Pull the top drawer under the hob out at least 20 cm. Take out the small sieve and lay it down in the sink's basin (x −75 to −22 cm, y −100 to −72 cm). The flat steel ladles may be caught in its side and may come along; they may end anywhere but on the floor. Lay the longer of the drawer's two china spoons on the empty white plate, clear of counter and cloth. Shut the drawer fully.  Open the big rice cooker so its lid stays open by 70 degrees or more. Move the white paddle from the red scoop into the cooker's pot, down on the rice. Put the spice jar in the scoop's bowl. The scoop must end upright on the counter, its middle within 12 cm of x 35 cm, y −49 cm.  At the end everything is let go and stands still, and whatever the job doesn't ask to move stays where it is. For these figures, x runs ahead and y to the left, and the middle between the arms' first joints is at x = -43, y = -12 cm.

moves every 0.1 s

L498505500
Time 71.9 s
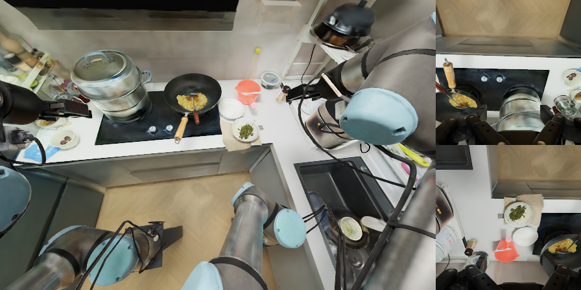C563 R572587340494586550401501486087 L403590316494587549401501485087

L495509500
L488524499500500498500
L481536499
L471556498501500496500
L463572498501500495500
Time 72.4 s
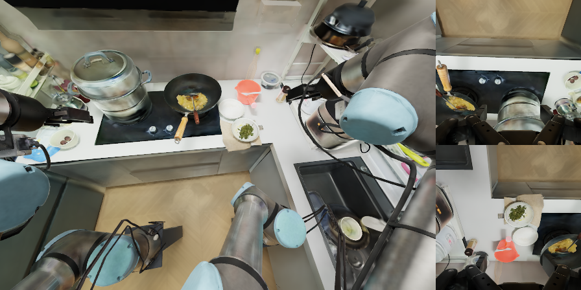C563 R572587340494586550401501486087 L399598315495587549401503485087

L456585497501500494500
L452593496501500494500
L450598495501500494500
L450600495501500494500
L450601494502500495500
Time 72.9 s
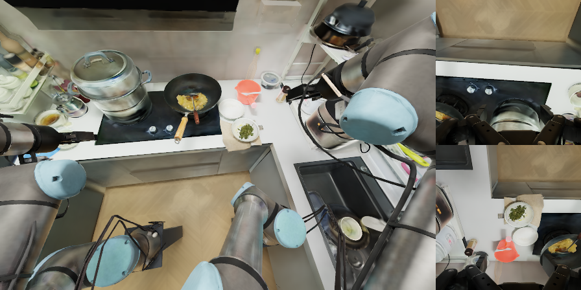C563 R572587340494586550401501486087 L385626315501587549402509485087

L451602494502500495500
L453603493502500495495
L454603493502501496495
L456604493502501496494
L457604493503501497490
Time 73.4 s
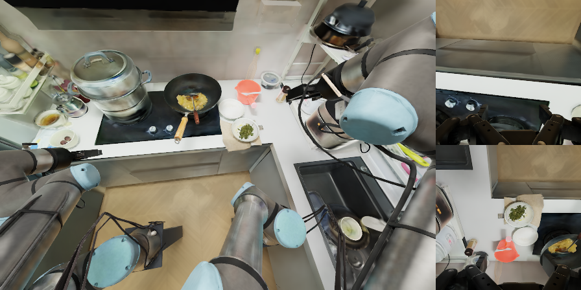C563 R572587340494586550401501486087 L371657314505586551402514486083

L459605495503501498500
L461606497504502500500
L465607501505503502500
L467608504505503504500
L472609509506504508500
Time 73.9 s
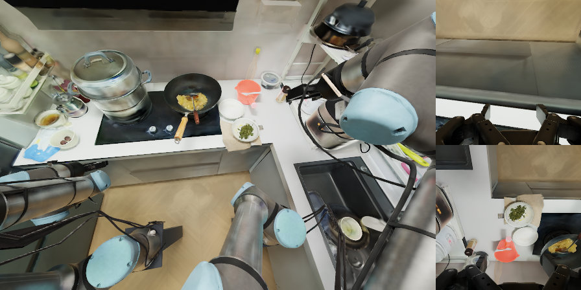C563 R572587340494586550401501486087 L359689314506584554402515488077

L475609512507504510500
L479603517508505512500
L482596520508505512500
L486578522507504511500
L488562525505503509500
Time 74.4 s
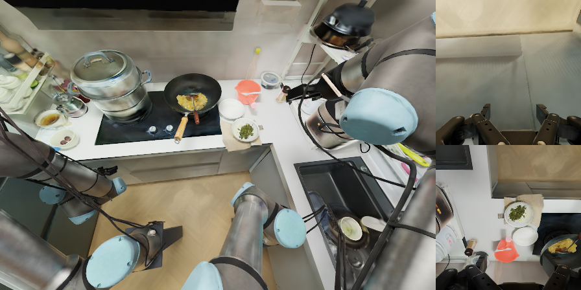C563 R572587340494586550401501486087 L352719320500580560400504494077

L492541527503502506500
L493525528502501504500
L496513522
L497506515
L498503509
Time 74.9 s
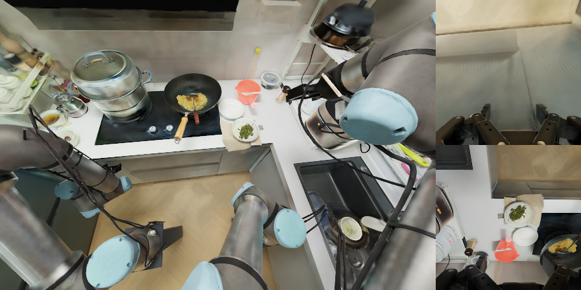C563 R572587340494586550401501486087 L350726327497578562400500495077

L499501505
L499501502
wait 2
L500501502
L500500504
L499500506
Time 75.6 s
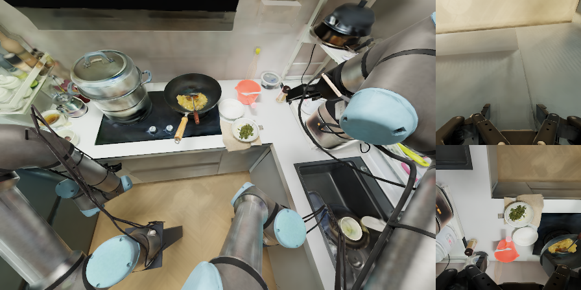C563 R572587340494586550401501486087 L350727328497578562400500495077

L499500507
L499500507
L499500506
L500500505
L500499505
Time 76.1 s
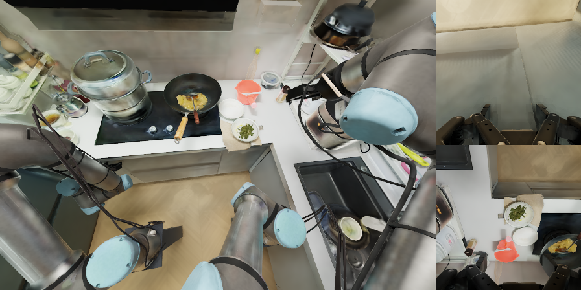C563 R572587340494586550401501486087 L350727330497578562400500495077

L501499503
L502499502
L503499501
L504499501
L504499501
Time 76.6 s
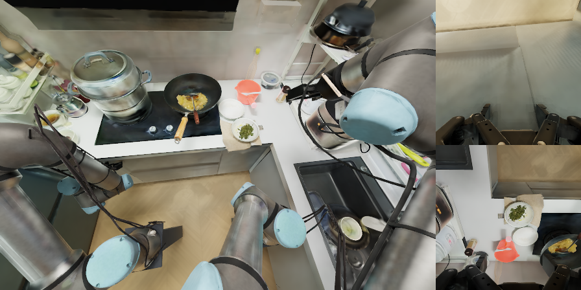C563 R572587340494586550401501486087 L351727331497578562400500495077

L504499500
L503499500
L502500500
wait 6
L502500499
L503500500
L503500500
L503500500
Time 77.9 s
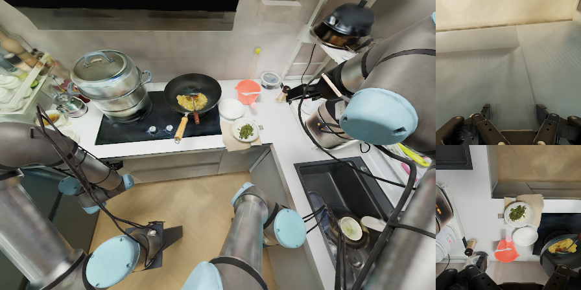C563 R572587340494586550401501486087 L351727331496578562400500495077

L503500500
L503499499
L503499499
L503499500
L502499500
L502499500
R496504499 L503499500
R493509498499500500500 L504500500
R482523495497499500500 L504500495
R472535492495499500500 L505500489
R462546489493498501493 L507499479
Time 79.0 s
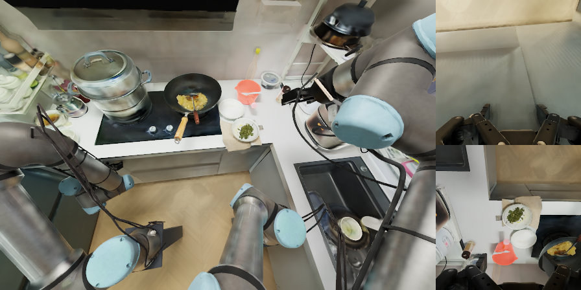C563 R569591339493587548401501485087 L351727330496578562400499494078

R455554487492498501493 L508499470
R451559486491498501489 L510499459
R449562486491497501489 L511499451
R448563485490497501490 L512499443
R448564485490497501493 L513499438
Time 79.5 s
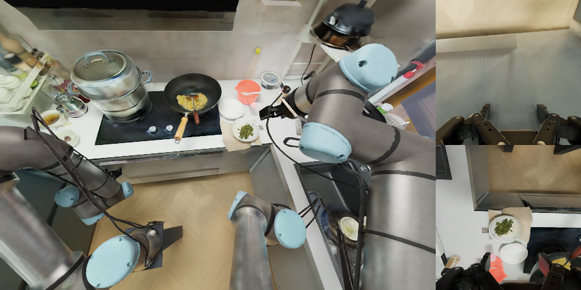C563 R554609335491591540402498483077 L353727317496578562400499494078

R448565485490497501492 L514499435
R448565485490498501493 L514499434
R448565485490498501492 L514499434
R448564484491498501493 L515499433
R447564484491497501492 L515499433
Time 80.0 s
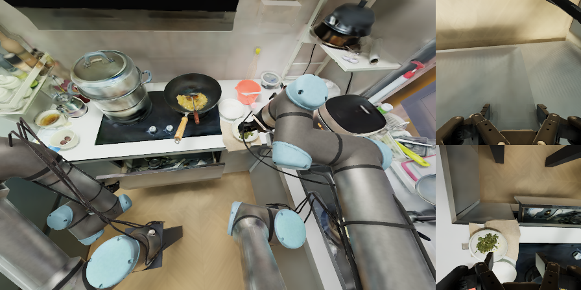C563 R539628331489595530402495481069 L356727297496578562400499494078

R447564484491497501493 L515499433
R447565484490497501492 L515499434
R447565484490497501493 L515499435
R448565484490498501492 L513499441
R448565484490498501493 L512499446
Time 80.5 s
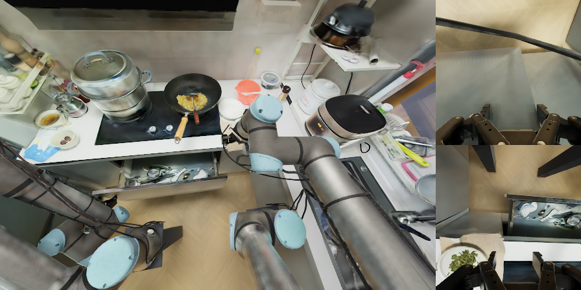C563 R523647327487597520403491479060 L358727278495578562400499494078

R448565484491498501492 L511499456
R448565484491497502493 L510499464
R451560484491497502493 L508499476
R454556485492497502494 L507499485
R463544488493498501495 L506499492
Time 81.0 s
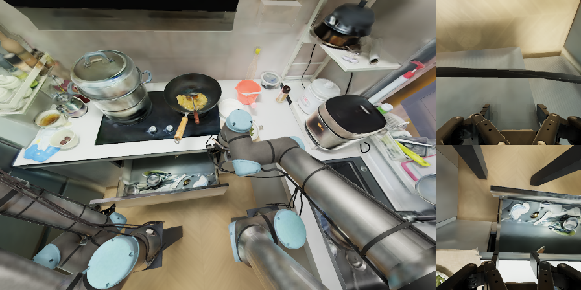C563 R508665323485598511404487477052 L360727268496578562400499494078

R472534490495499501500 L505499496
R482522494497499500500 L505499498
R490513496 L505499499
R494507497 L505499499
R497504498 L505499500
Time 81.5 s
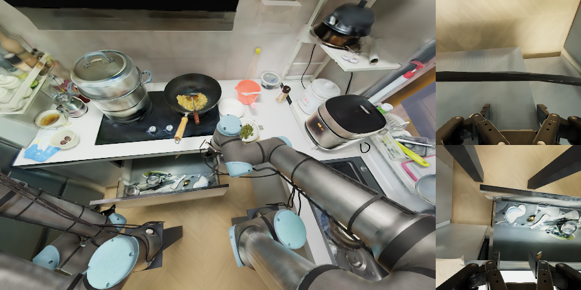C563 R502672321484598507404486476050 L360727267496578562400499494078

R499502499 L505499500
L505499500
L505499500
L505499500
L505499500
L505499500
R496507498499503500500 L505499500
R492513497499505501500 L505499500
R482531493498512501500 L505499500
R473546490497518501500 L505499500
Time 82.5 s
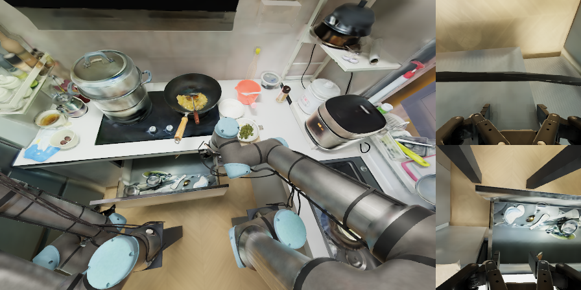C563 R501675320484599507403486479050 L360727267496578562400499494078

R461566485495525501494 L505499500
R453580482494530501494 L505499500
R446590480493534500491 L505499500
R441596480492536500491 L505499500
R437598481492538498492 L505499500
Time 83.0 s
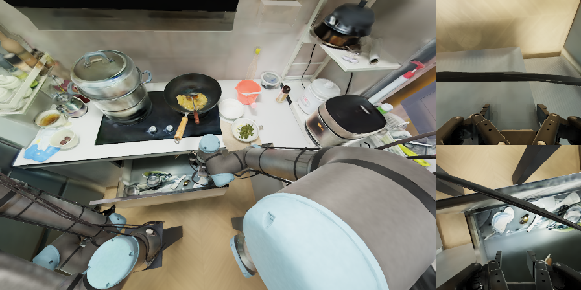C563 R486699315486599505402485512043 L360727267496578562400499494078

R434598484492538498494 L505499500
R431598489491538496493 L505499500
R430598493490537494494 L505499500
R430596500489534491494 L505499500
R431593505488531489495 L505499500
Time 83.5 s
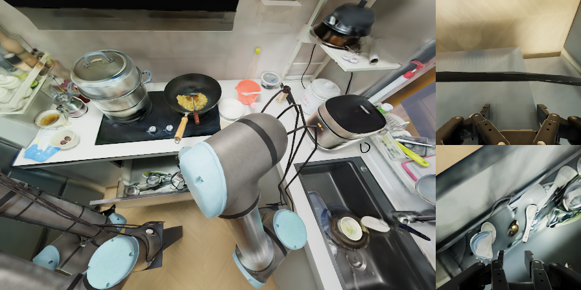C563 R466728313492600499414493550036 L360727267496578562400499494078

R440584508488526489495 L505499500
R448574510490521489500 L505499500
R463560507492515492500 L505499500
R475548505495510495500 L505499500
R485532502497505497500 L505499500
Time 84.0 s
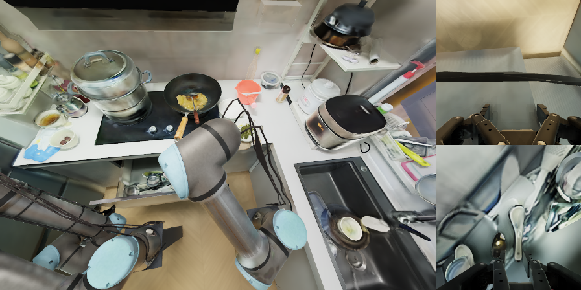C563 R452750315501600490426507567031 L360727267496578562400499494078

R492520501499503499500 L505499500
R495511500 L505499500
R497505500 L505499500
R498502501 L505499500
R498501501 L505499500
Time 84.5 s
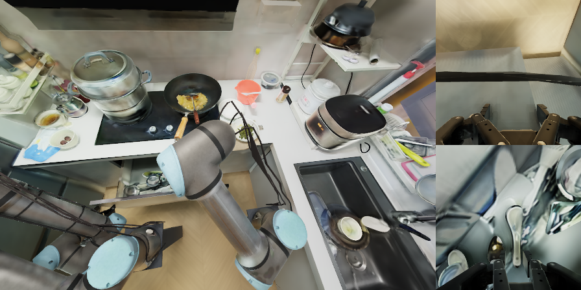C563 R450753315501599490427508568031 L360727267496578562400499494078

L505499500
L505499500
L505499500
L505499500
L505499500
L505499500
R497507498 L504499500
R493515496500501499500 L503499500
R492527494 L502499500
R491537493 L502499500
R494539494
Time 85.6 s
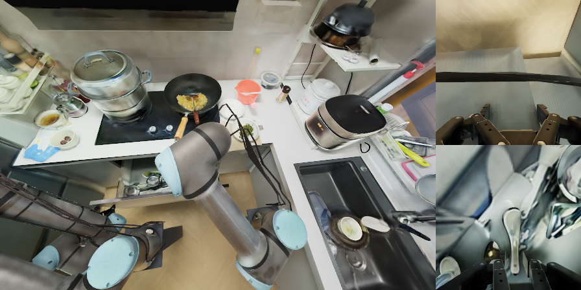C563 R448758314501599490428508568031 L360727267496578562400499495078

R497537495
R499527497
R500518498
R500511499
R500506499
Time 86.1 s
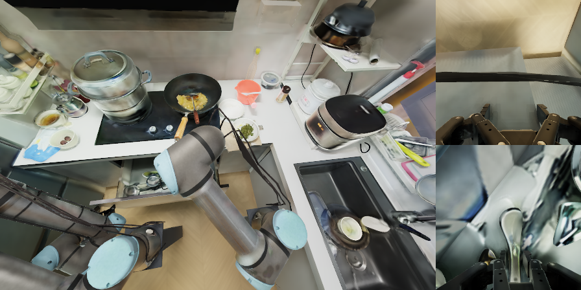C563 R447767313502599490428508569031 L360727267496578562400499495078

R500503500
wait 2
R500498500
R500498500
R500498500
R500498500
R500498500
hold
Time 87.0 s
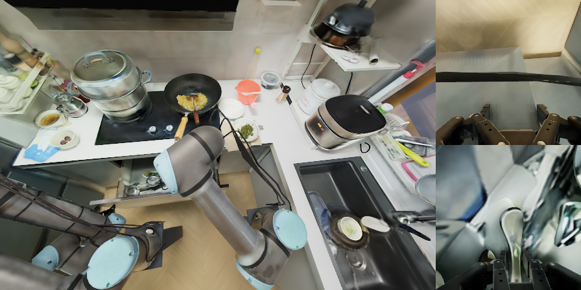C563 R447767313502599490428508569031 L360727267496578562400499495078

hold
hold
R500501500
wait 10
R500501500
hold
hold
hold
hold
hold
hold
hold
hold
hold
R500501500
hold
hold
R500500500499500500468
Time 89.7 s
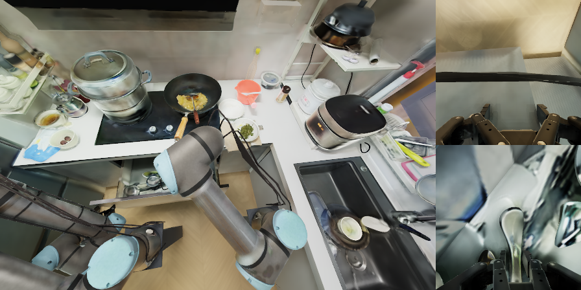C563 R447768313502599490428508569031 L360727267496578562400499495078

R500500500499500500468
R500500500499500500468
hold
R500500500500500500476
R500500500500500500477
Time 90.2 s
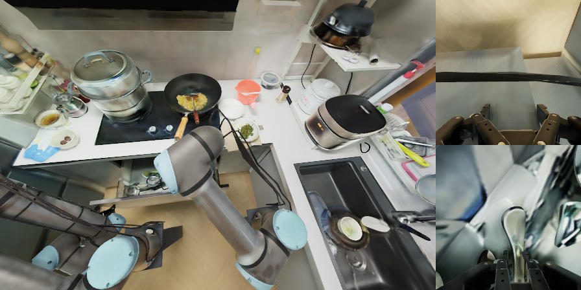C563 R447768313502599489428509569023 L360727267496578562400499495078

R500500500500500500477
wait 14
R500498500
R500497500
R500493500
R500490500
R500487500
R500486501
R500489500
R500492501
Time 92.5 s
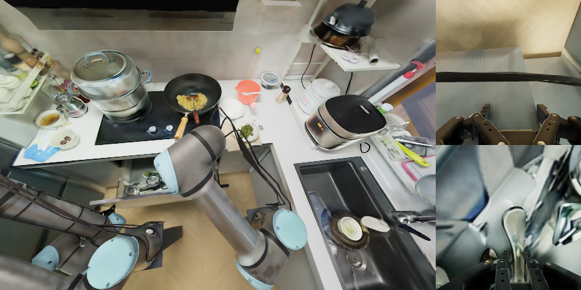C563 R447765313502599489428509569023 L360727267496578562400499495078

R500495500
R500496501
R500497500
R500498501
hold
